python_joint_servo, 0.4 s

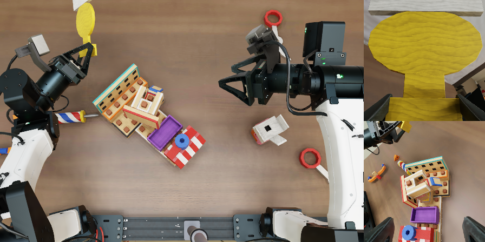R joints -1 82 83 -62 -56 -26, 313 -112 307, 29 82 -50, 73 -52 -44, 64. L joints 14 83 38 39 46 -45, 412 224 244, 84 -53 -7, -30 -58 76, 56. Camera 32 -2 896, 29 -1 -96, 0 -100 1
right.servo_j([-0.017, 1.437, 1.451, -1.080, -0.977, -0.449])
right.gripper.move(0.064)
left.servo_j([0.245, 1.445, 0.669, 0.675, 0.804, -0.792])
left.gripper.move(0.056)

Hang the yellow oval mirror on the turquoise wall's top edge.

right.servo_j([0.028, 1.394, 1.329, -0.752, -1.166, -0.030])
right.gripper.move(0.065)
left.servo_j([0.165, 1.285, 0.533, 0.884, 0.896, -1.053])
left.gripper.move(0.040)
